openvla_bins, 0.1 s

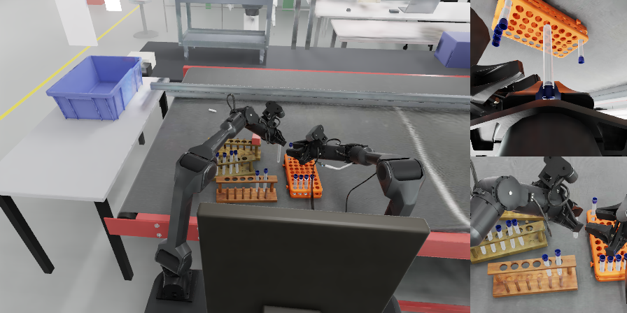R 216 -29 1197, -79 -9 60, -55 52 -65, 32. L 164 -63 1187, 63 30 71, -53 -50 68, 14. Camera 927, 0 -78 -63

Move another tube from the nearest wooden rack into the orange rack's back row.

128 128 128 128 128 128 102 129 128 129 128 127 129 28
